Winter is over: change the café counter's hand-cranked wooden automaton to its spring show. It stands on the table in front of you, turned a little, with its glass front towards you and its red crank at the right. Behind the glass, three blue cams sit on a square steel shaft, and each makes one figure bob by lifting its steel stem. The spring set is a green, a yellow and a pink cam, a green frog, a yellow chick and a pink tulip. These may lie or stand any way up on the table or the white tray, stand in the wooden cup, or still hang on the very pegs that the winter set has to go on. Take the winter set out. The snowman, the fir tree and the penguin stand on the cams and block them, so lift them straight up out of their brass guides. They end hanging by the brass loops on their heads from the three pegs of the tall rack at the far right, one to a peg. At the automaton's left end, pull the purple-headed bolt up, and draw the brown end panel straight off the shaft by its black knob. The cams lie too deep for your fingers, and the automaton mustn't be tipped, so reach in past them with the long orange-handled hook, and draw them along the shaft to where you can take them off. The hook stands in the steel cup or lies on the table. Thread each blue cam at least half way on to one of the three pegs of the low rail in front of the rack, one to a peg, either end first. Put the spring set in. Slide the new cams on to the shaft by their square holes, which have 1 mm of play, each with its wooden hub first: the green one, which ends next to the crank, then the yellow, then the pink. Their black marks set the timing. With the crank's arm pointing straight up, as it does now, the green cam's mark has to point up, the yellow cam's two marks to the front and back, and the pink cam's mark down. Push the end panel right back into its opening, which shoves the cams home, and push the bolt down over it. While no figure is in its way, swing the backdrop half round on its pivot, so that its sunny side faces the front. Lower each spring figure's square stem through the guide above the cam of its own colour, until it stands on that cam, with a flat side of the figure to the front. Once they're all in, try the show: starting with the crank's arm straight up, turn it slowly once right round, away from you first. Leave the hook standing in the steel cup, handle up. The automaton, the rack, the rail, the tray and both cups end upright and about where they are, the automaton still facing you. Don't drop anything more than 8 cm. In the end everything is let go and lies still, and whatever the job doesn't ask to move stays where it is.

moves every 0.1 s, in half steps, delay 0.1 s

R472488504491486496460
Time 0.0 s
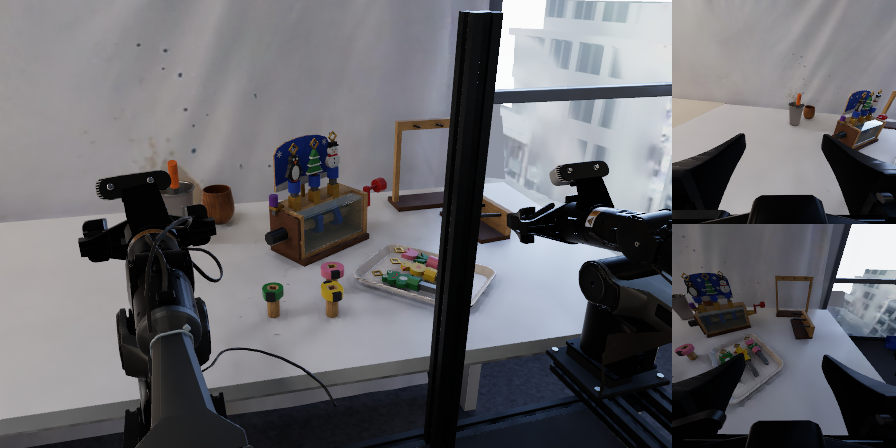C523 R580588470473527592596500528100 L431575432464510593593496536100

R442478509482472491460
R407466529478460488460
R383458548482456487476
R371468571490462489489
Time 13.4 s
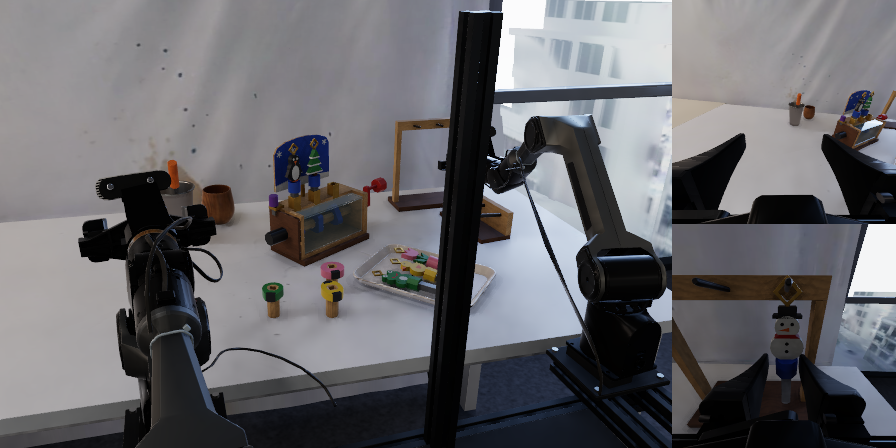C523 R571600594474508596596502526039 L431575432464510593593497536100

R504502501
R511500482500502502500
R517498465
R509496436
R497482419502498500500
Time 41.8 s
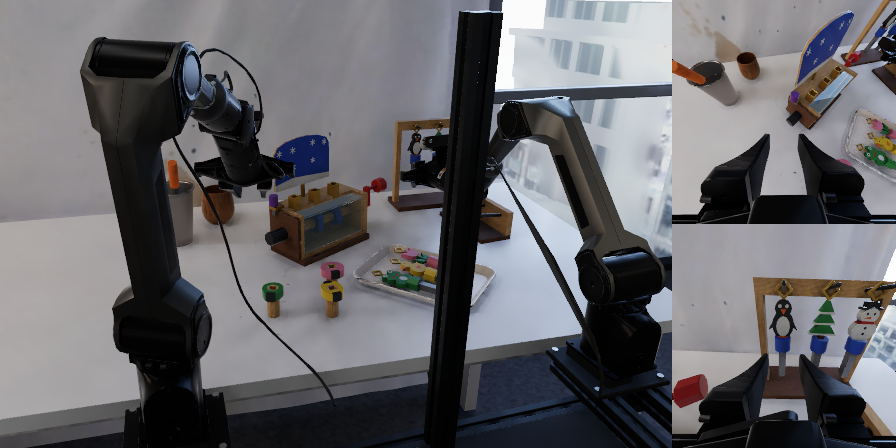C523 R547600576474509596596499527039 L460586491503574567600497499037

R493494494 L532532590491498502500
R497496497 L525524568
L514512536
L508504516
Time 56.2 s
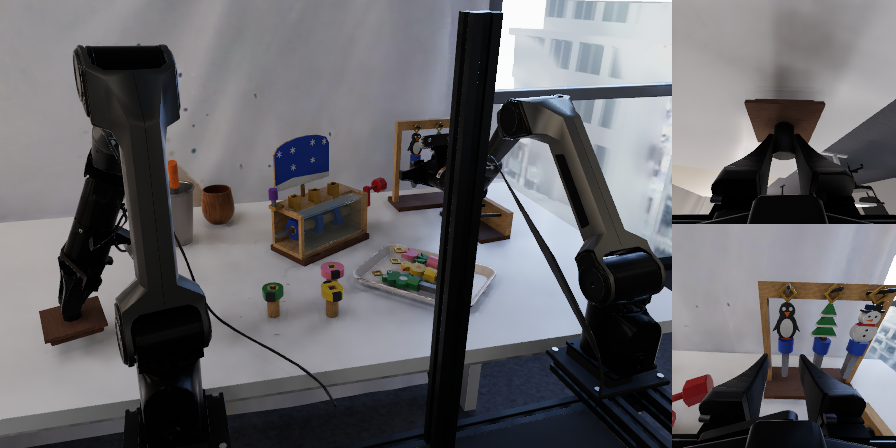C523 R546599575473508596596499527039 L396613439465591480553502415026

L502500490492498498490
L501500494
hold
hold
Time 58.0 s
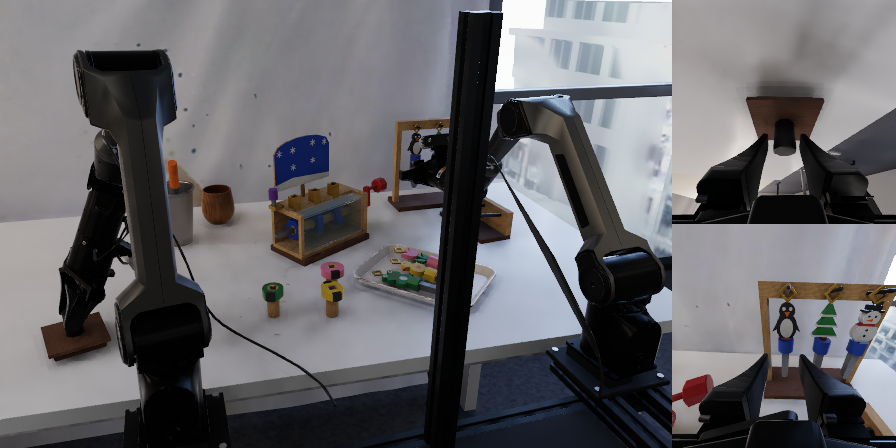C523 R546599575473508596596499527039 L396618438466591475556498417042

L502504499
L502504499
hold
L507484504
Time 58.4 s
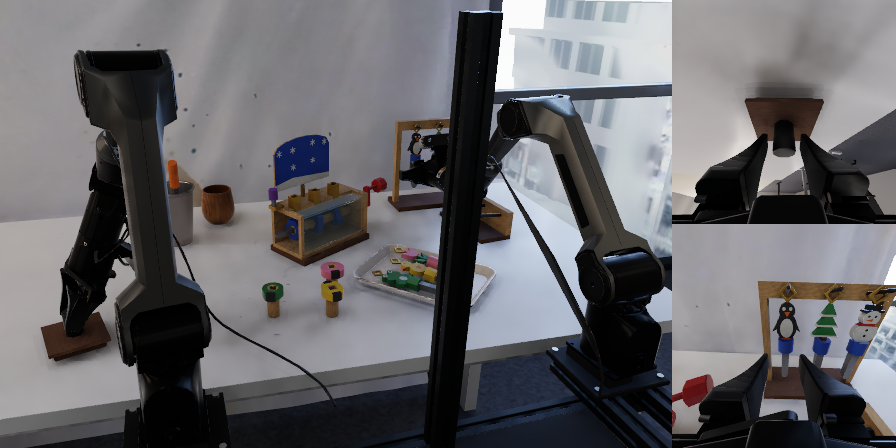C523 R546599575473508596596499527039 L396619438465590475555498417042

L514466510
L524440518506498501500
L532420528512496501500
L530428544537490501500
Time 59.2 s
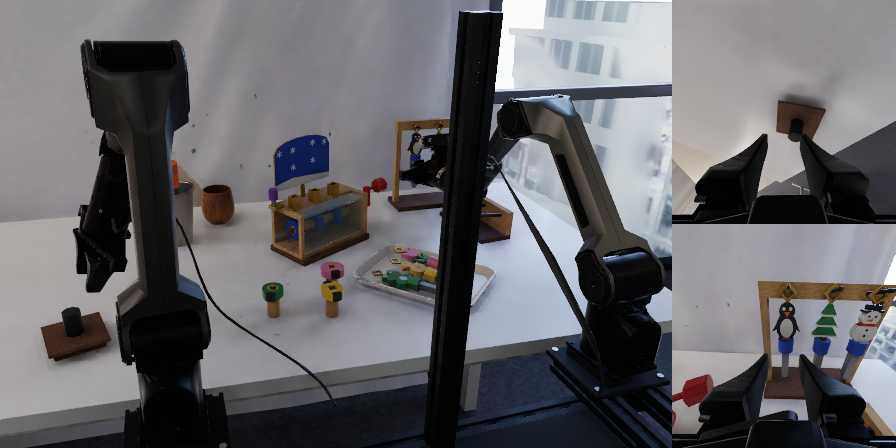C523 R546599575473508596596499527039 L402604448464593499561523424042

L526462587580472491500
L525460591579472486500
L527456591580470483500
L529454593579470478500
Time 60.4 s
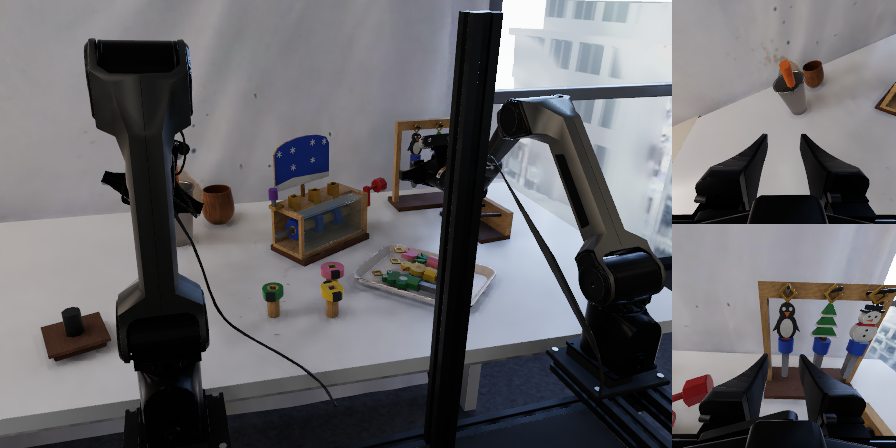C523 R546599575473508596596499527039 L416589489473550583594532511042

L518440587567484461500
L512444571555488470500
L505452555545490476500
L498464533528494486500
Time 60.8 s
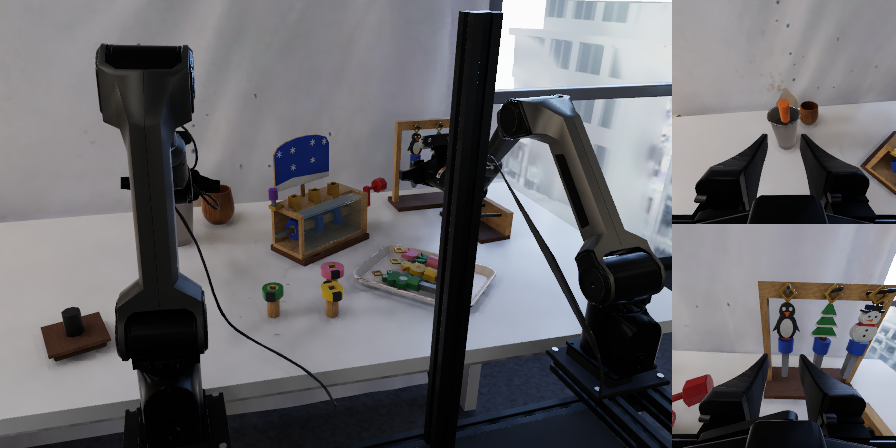C523 R546599575473508596596499527039 L420585501475528592597508524042

L496472517518496494500
L494476509511496498500
L494478509508496500500
L494480507506496499500
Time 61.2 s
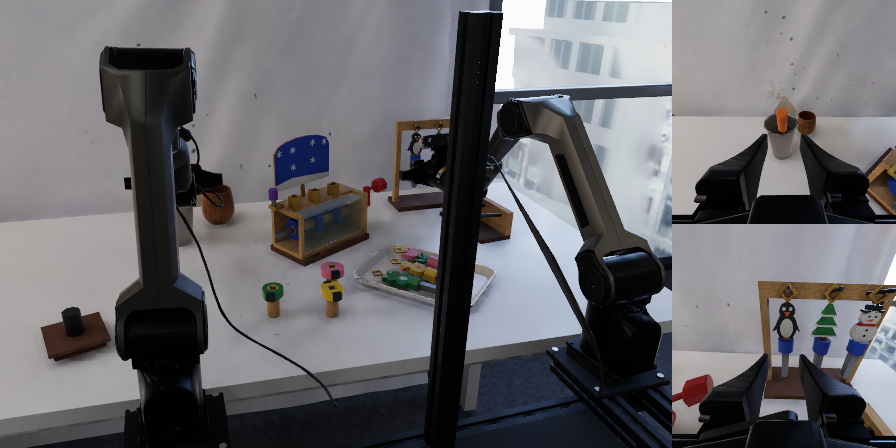C523 R546599575473508596596499527039 L420584504474523594597502526042

L494480507506498499500
L495484505
L497488503
L498492501
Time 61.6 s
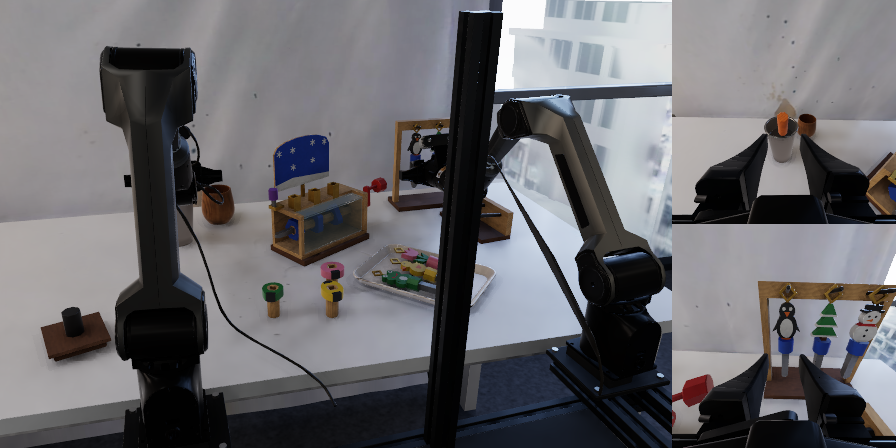C523 R546599575473508596596499527039 L420582505474521594596501527042

L500496502
L498498500
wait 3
L491502520
L481504543501504496500
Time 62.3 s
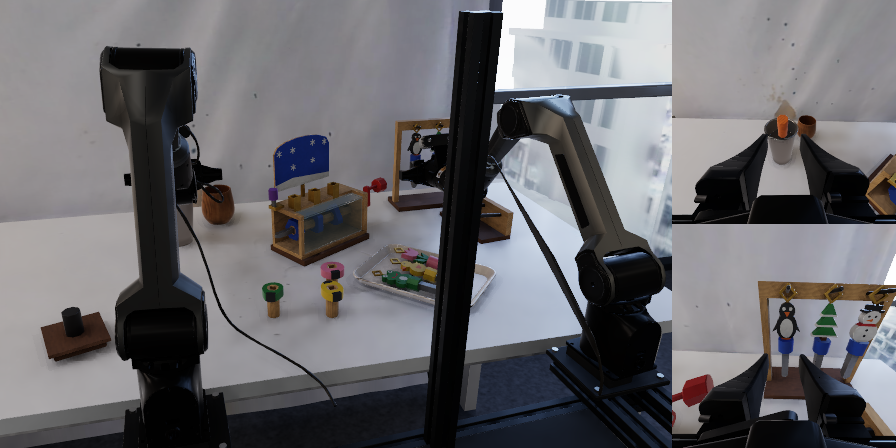C523 R546599575473508596596499527039 L420581505473520594596501527042

L477508552
L480518549
L484522539494500499500
L485522535494500499500
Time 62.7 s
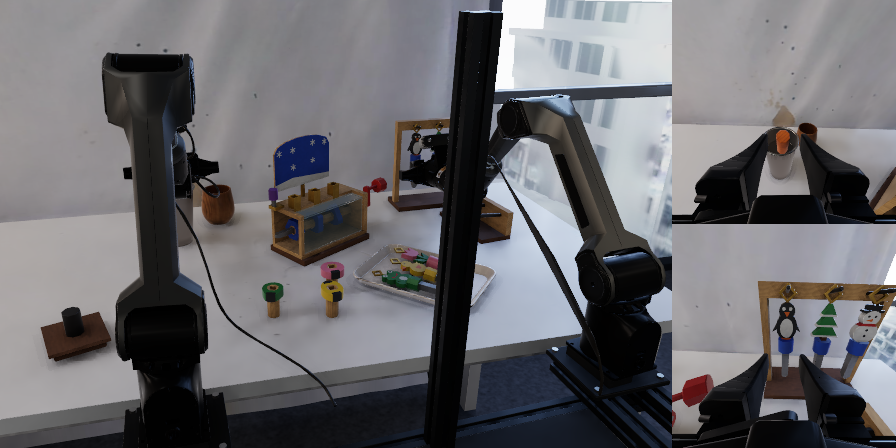C523 R546599575473508596596499527039 L417581513475518595597499525042

L488518522494500499500
L492516508
L496514501
L496514499
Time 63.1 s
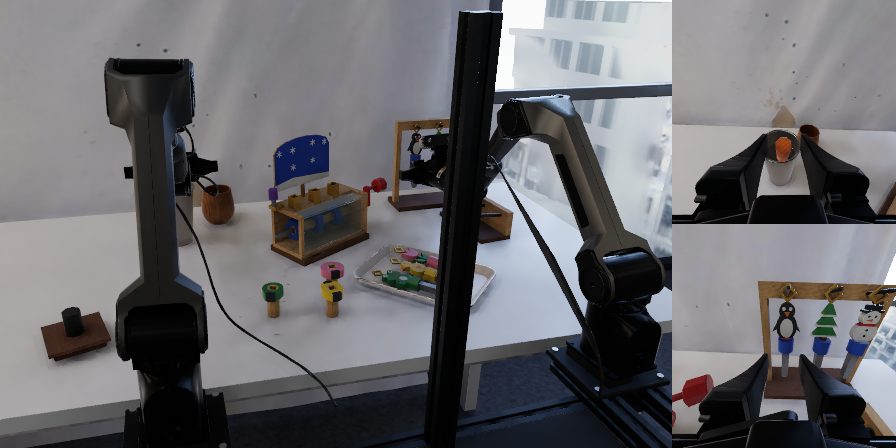C523 R546599575473508596596499527039 L416582517475519595597498525042

L496514499496500501460
L496514499496500501460
L496510499496500501473
L498508500496500501484
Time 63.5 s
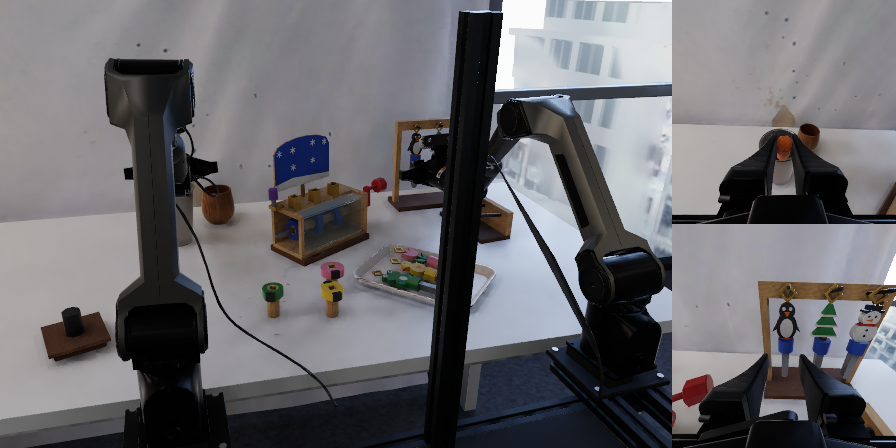C523 R546599575473508596596499527039 L416582517476519595597498525018

L496508499496498499484
L497508497498498500484
L499484494
L500462490502500500490
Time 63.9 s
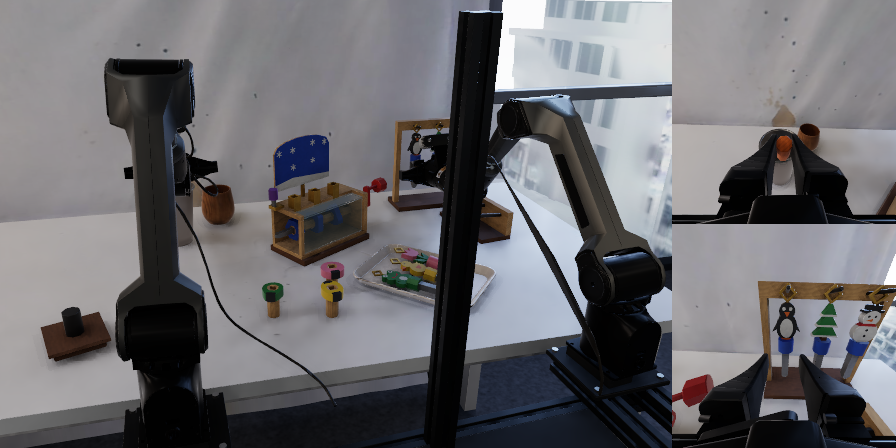C523 R546599575473508596596499527039 L416582517476520595597499525018

L501440486
L504420484506500501490
L506404485510500502490
L508396485514500503490
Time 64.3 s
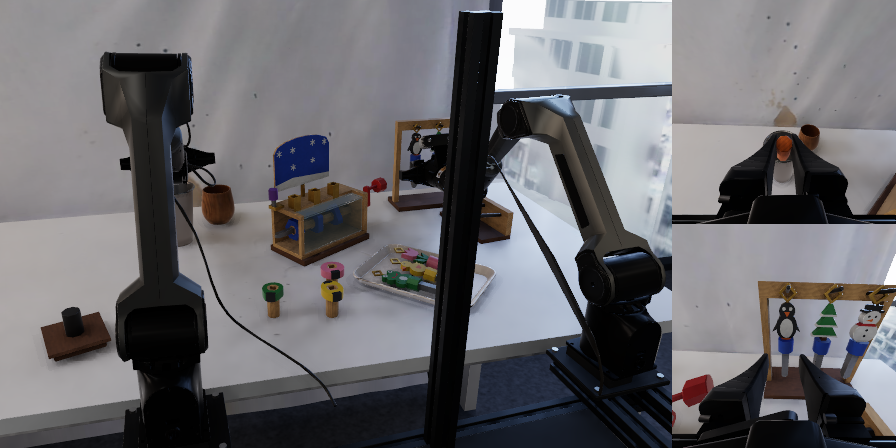C523 R546599575473508596596499527039 L415576515475522594597499526018

L506388485514500503490
L506384483513502505490
L507376481513502505490
L507372479514502503490
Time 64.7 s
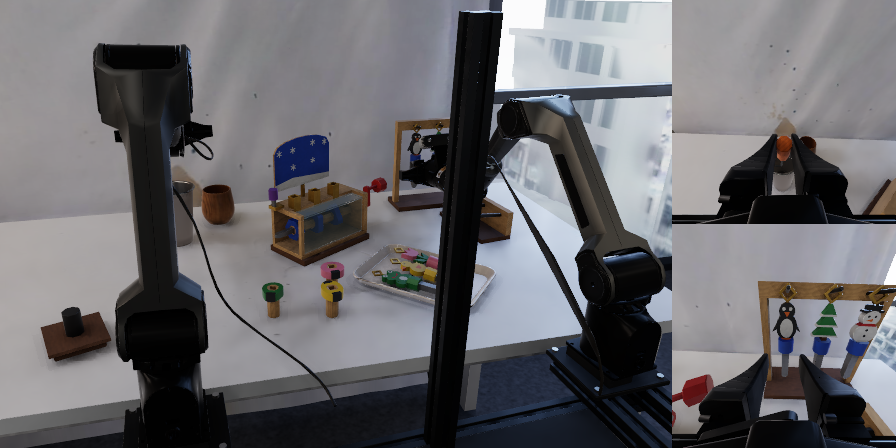C523 R546599575473508596596499527039 L416562513475518595597499526018

L508406485512500503490
L506442491510500500490
L505470495506500499490
L505478497
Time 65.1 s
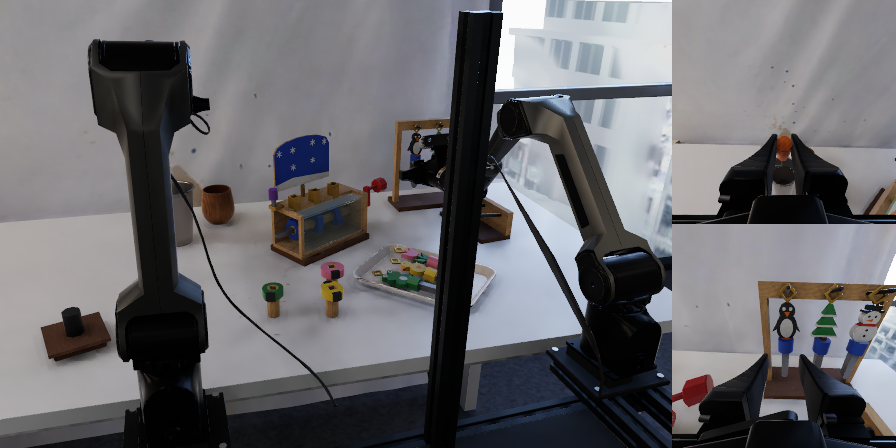C523 R546599575473508596596499527039 L416551511475515596597500526018

L507476498506502499490
L507472498508502500490
L504474499508502502490
L504480499506500501490
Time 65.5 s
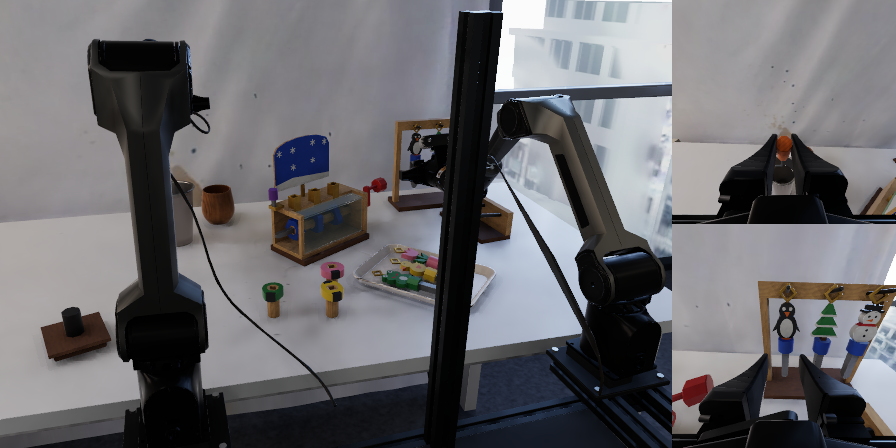C523 R546599575473508596596499527039 L416550511475515596597499526018

L502488500
L502494500
hold
hold
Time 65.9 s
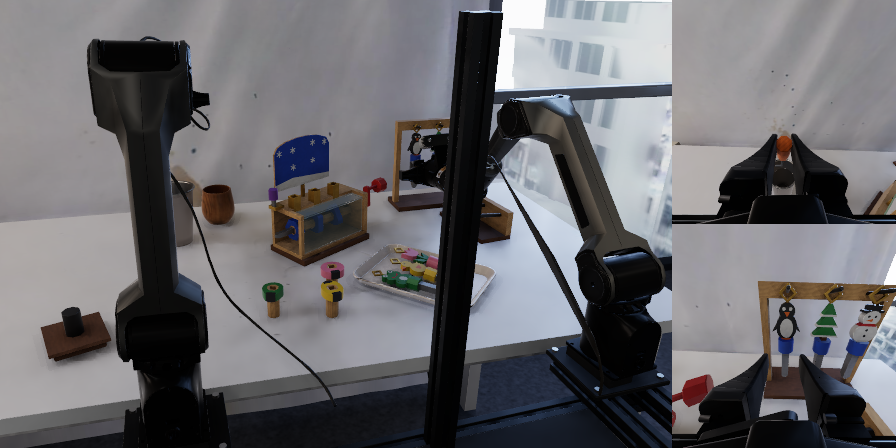C523 R546599575473508596596499527039 L416548511475513596597499526018

hold
hold
hold
L476500473498490489490
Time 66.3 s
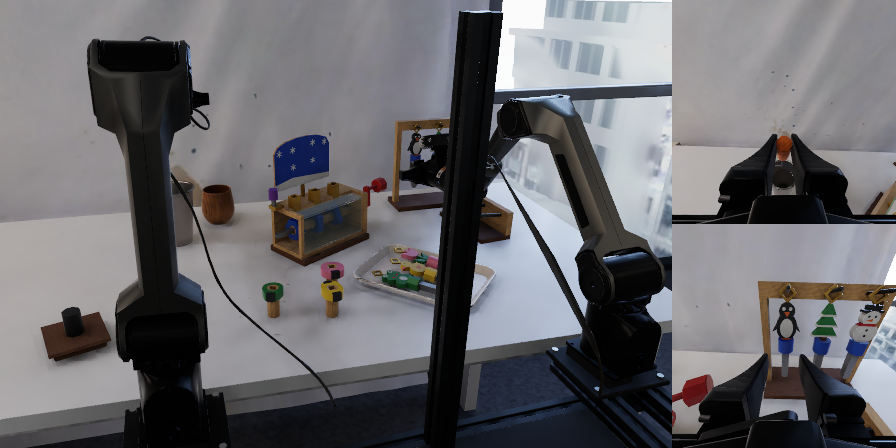C523 R546599575473508596596499527039 L416548511474513596597499526018

L449500448499482477490
L434516424496472456490
L427538410494466439490
L450564420489468427490
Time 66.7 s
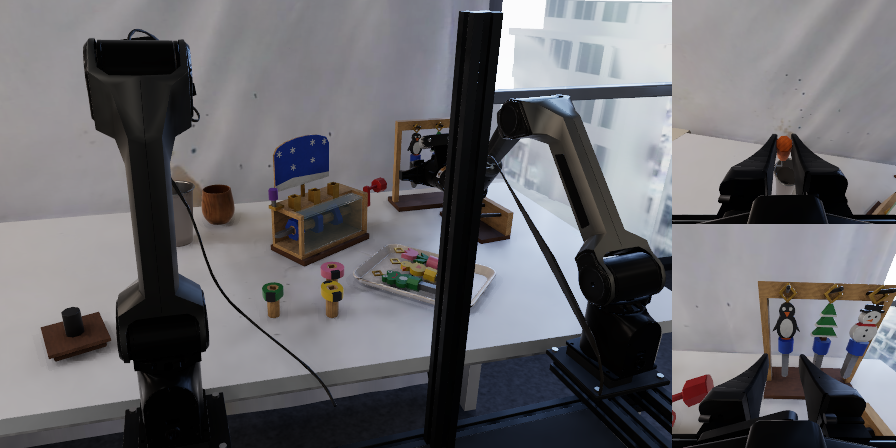C523 R546599575473508596596499527039 L409546502467514593593486535018

L470578431488472421490
L491590444489476419490
L502594451489476417490
L509594457487476417490
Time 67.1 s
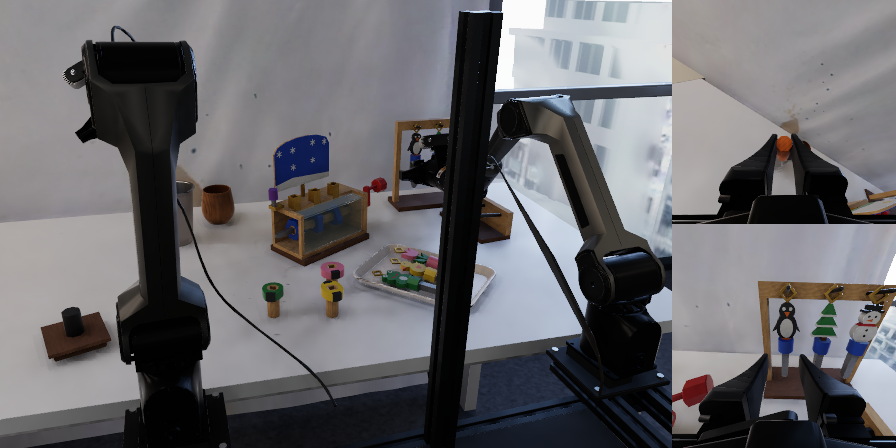C523 R546599575473508596596499527039 L405556491462533586573453550018

L512594458487474419490
L514592458485472420490
L514592458484470422490
L515590456484470422490
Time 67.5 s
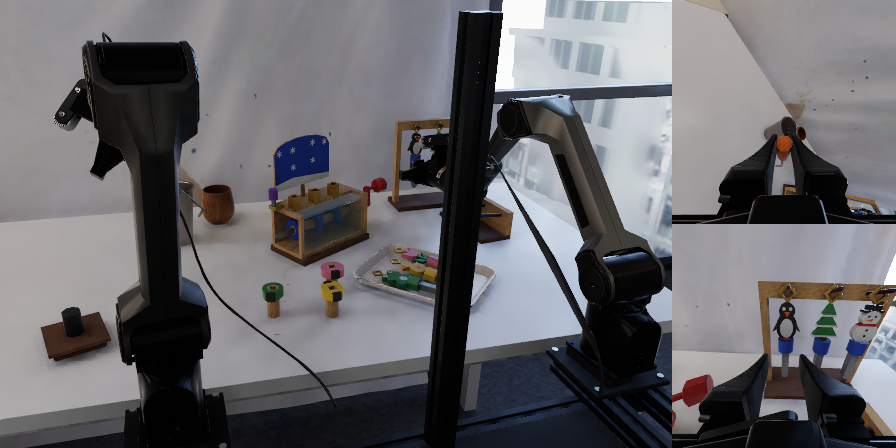C523 R546599575473508596596499527039 L408568485468552579538430561018

L514592458485468420490
L516594459483466420490
L520594460481466419490
L522592460480464421490
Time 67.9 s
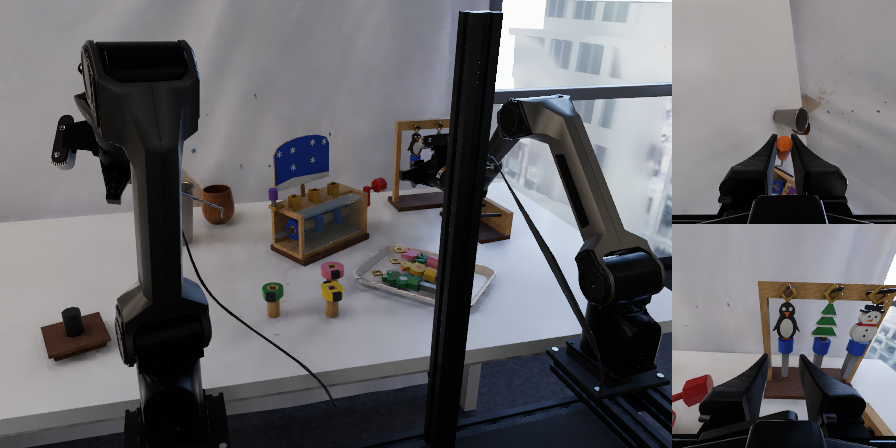C523 R546599575473508596596499527039 L411578479479567571496427568018

L524590463480464421490
L530588468478466421490
L536588470476468420490
L554592482472472419490
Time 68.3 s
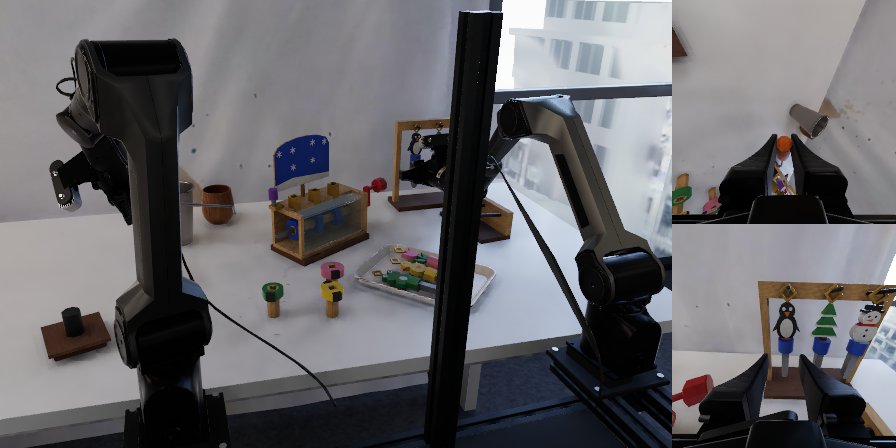C523 R546599575473508596596499527039 L414589475495578562455443569018

L565590493470476419490
L581588507471486427490
L588582517471494433490
L580566519475500449490
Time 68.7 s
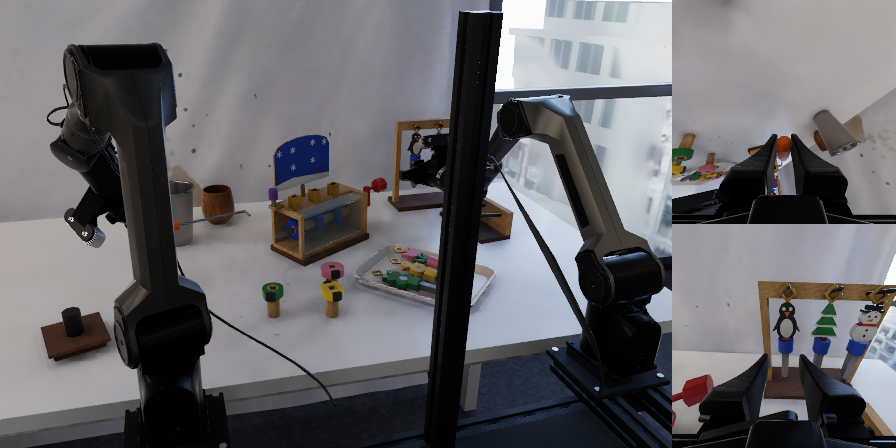C523 R546599575473508596596499527039 L423602475519584551429475566018

L572550516479504460490
L548530506486504474490
L532516497490504483490
L522510493493502488490
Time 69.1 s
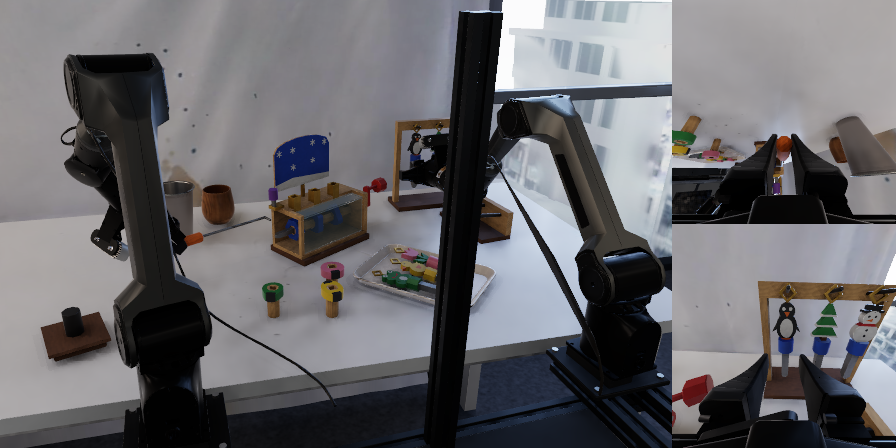C523 R546599575473508596596499527039 L431609478533583545427493567018

L518508492494502490490
L519508490494502490490
L519508490494502490490
L516508492496502493490
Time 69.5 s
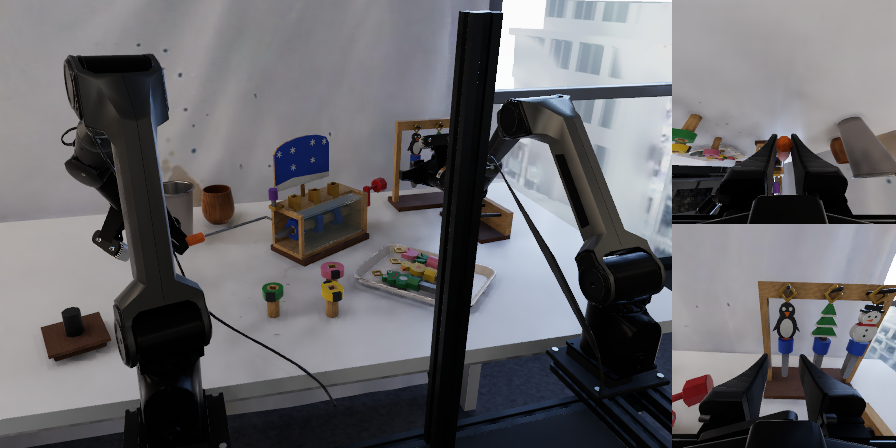C523 R546599575473508596596499527039 L432609478535583544426495568017

L510506492497502495490
L505504495
L503504495
L501504496
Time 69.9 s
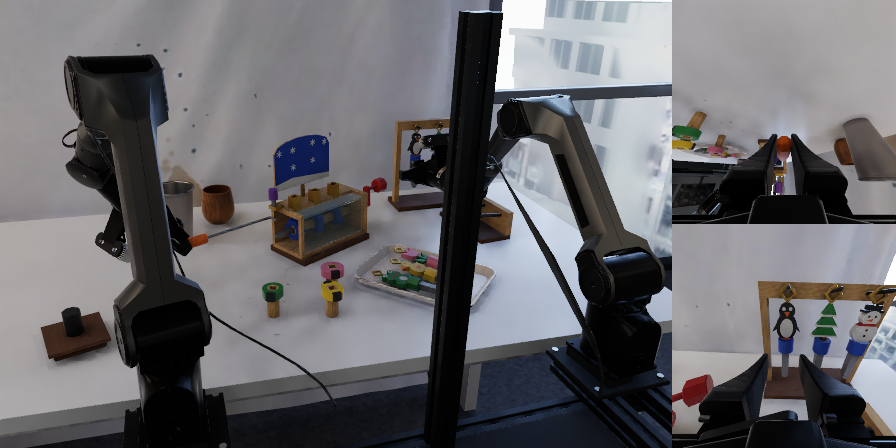C523 R546599575473508596596499527039 L433609478537582543427498568017

hold
hold
hold
hold
R479494470494494499489 L503498505
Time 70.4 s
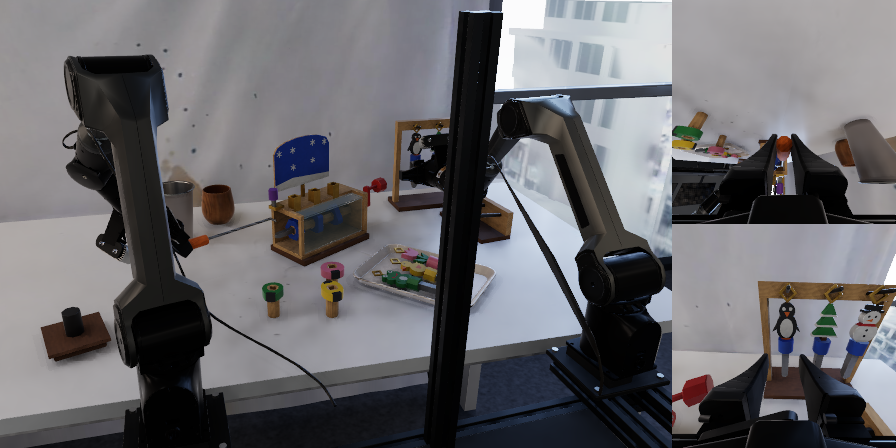C523 R546599575473508596596499527039 L433609478538583542427498568017

R457486440490488500489 L506498508503500503490
R426480406482480498494 L511498513
R404480386478472497500 L512498517
R391486374474468496500 L512498519
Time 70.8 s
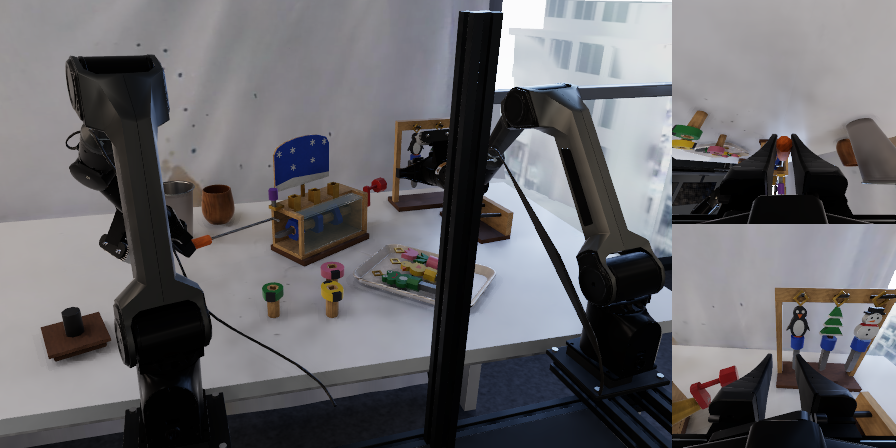C523 R541596566468514594595501532029 L435610478538582542427498569017

R389494374472466495500 L509496521
R386504375469466492500 L510496525
R385512379466466490500 L513496532
R383518381464466487500 L515494539
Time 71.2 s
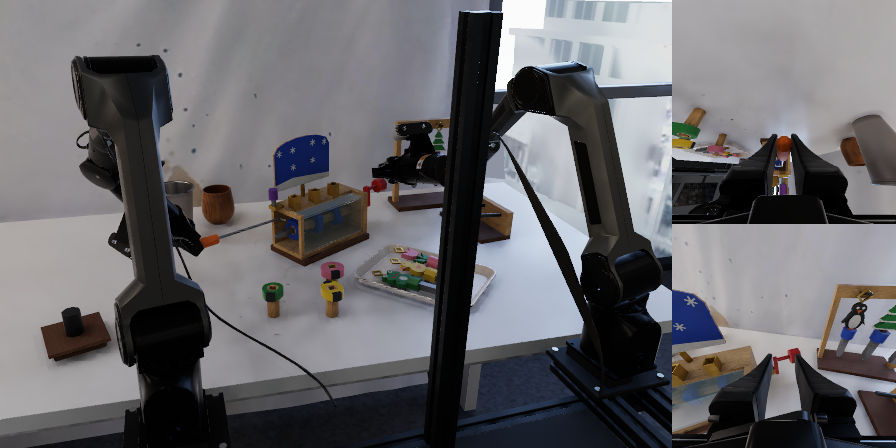C523 R522593545451527583587506549029 L438610480538582542428498569017

R385520381465466485500 L519494542
R385520381469468482500 L517492539
R384514385472470481500 L514494534
R382512385477472478500 L507492529
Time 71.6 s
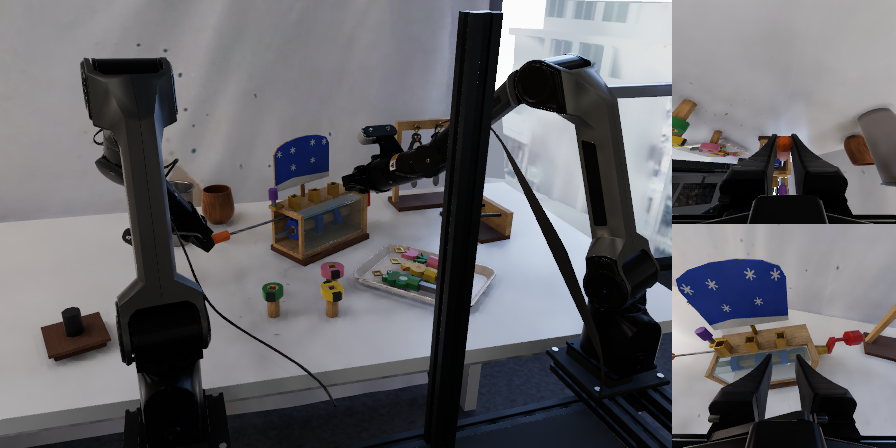C523 R502596524440546566577510563029 L442610485538583542428498569017

R384512385479474476500 L504494524
R386514386484476473500 L498494518
R387522388484480473500 L495494513
R405546419487492468500 L493498513
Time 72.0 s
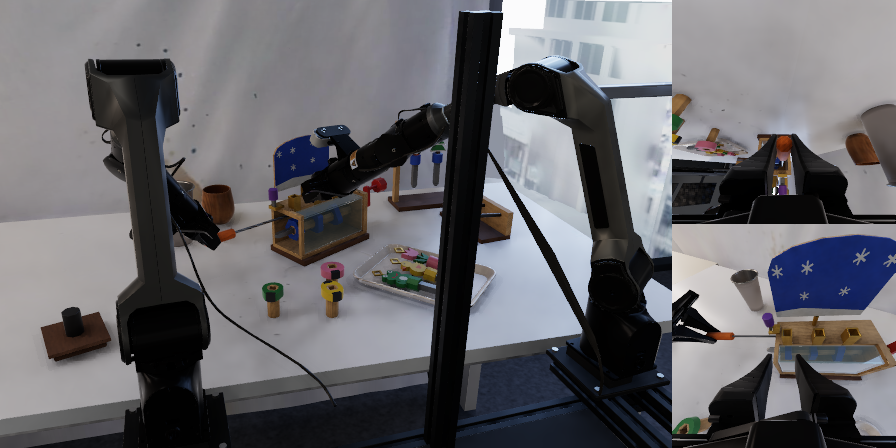C523 R482596505437559550567510573029 L444610487538583542428499569017

R420564448489500462500 L493504513
R460568494492510467500 L493512513
R494564523494516474500 L495516511
R508544527496512485500 L499518506
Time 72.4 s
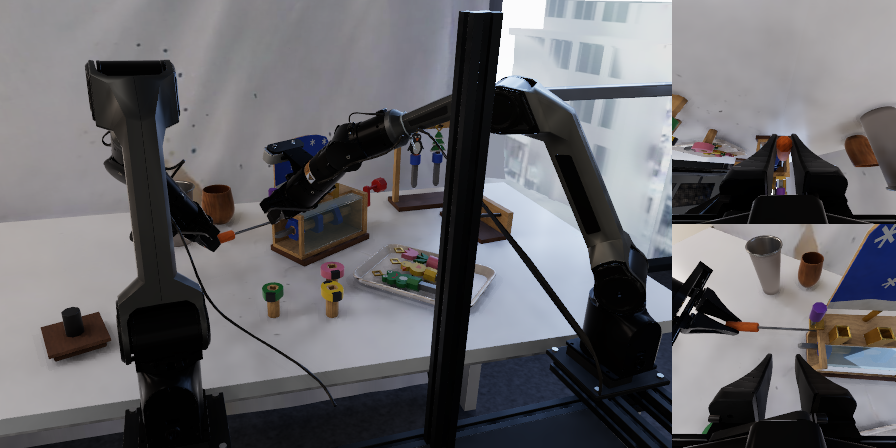C523 R470603496447571546568503573029 L444612487538582542427498568017

R508526518498508491500 L502520500
R506514510499502494500 L505520497
R503510505 L505518497
R503512505 L502514499
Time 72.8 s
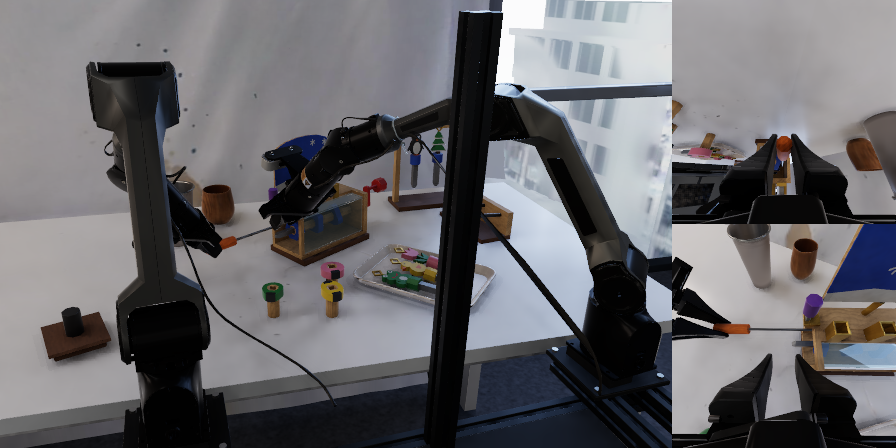C523 R471606499451573547571502571029 L444614487537582543427498568017

R503512503 L502514499
R503510503 L502510499
R502508500 L502508499
R501504502 L502506499
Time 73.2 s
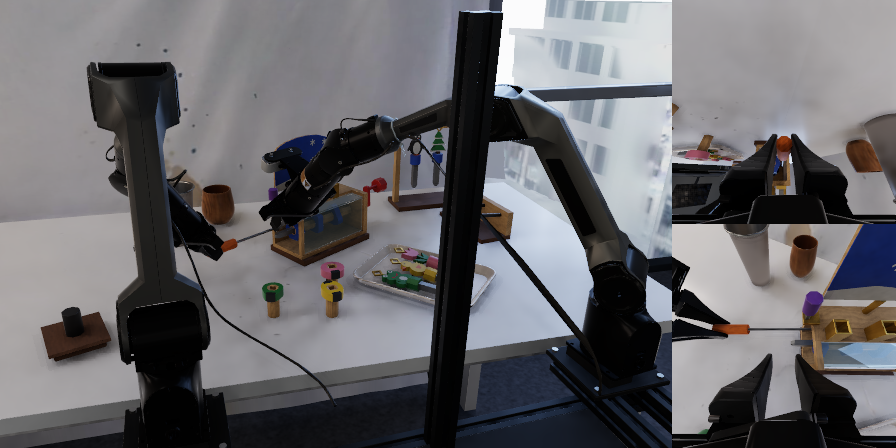C523 R471608499452574547571501571029 L445616487537582544426498567017

L500504498
L495502495
L490502489
L484502482
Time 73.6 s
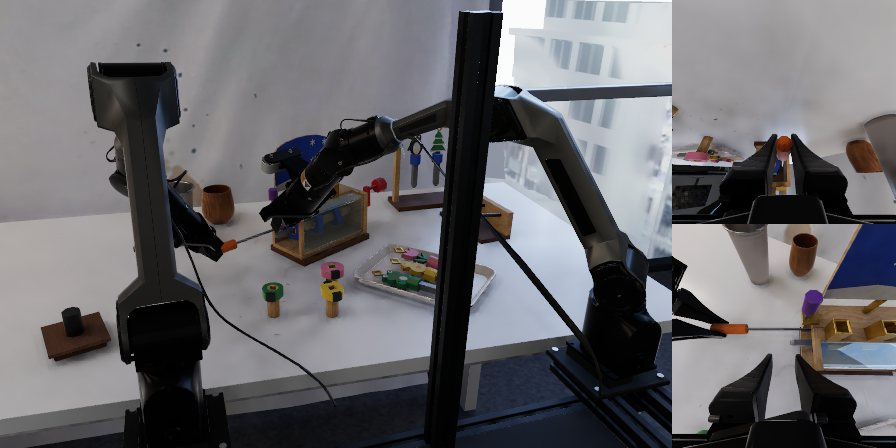C523 R471608499453574547571500571029 L444616487536582544426497567017

L479502474
L473500469
L469494466
L463490464
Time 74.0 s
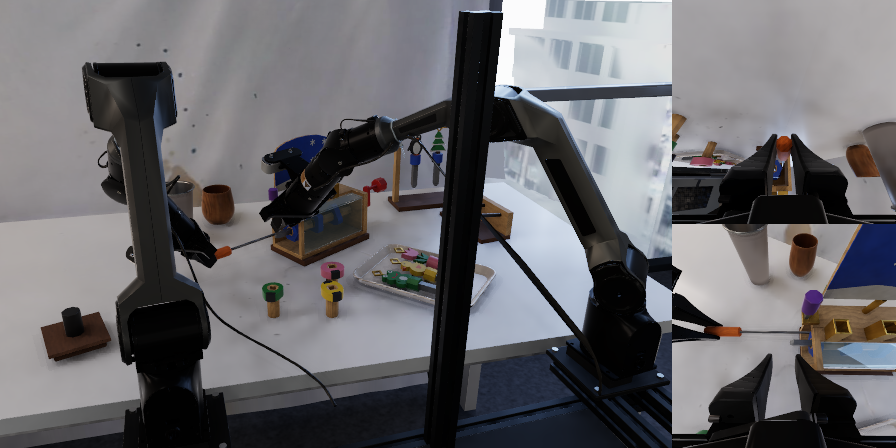C523 R471608499453574547571500571029 L442618483537583543427497568018

L461490466
L462490468
L463490473
L468490478
